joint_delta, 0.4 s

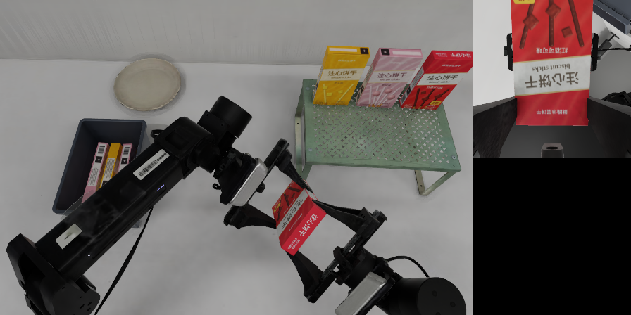R joints 31 39 25 26 -24 -31, 223 -94 286, 55 81 18, -63 55 -55, 74. L joints -37 114 112 -60 66 99, 267 -89 240, -40 -84 -36, 64 -54 55, 73. Camera 62 -6 784, 48 3 -88, 4 -100 -1

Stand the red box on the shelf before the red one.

R500501497501500500493 L500501500499501498515
